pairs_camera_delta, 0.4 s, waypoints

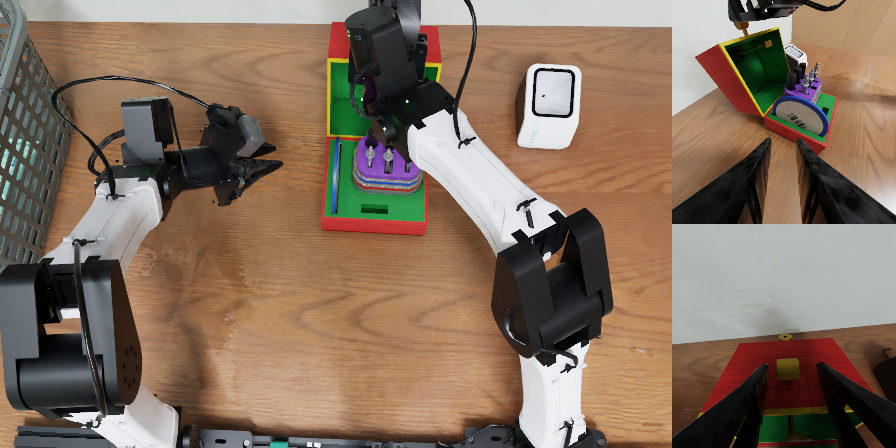R 74 -271 821, 7 -66 75, 100 8 -2, 49. L -97 -98 829, 84 -20 51, 40 85 -33, 26. Camera 893, -1 -35 -94

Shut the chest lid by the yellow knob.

R: position x=-3 y=-6 z=+11 rotation rx=+0.5 ry=-0.2 rz=-1.4 grip=+1 | L: position x=-10 y=-8 z=-2 rotation rx=+1.0 ry=-0.8 rz=-1.2 grip=-1
